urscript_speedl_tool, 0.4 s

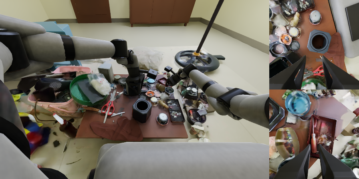R 265 544 598, -35 86 37, 74 1 67, 22. L 26 391 382, 25 95 -19, -35 -10 -93, 41. Base. Camera 578, 0 72 70, 100 -1 0

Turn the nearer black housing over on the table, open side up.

speedl(in_tool([-0.002, 0.001, 0.001, 0.00, 0.00, 0.00]), a=5) # right
rq_move(194) # right
speedl(in_tool([-0.007, 0.051, 0.054, 0.03, -0.35, 0.22]), a=5) # left
rq_move(136) # left
set_base([0.000, 0.000, 0.000])
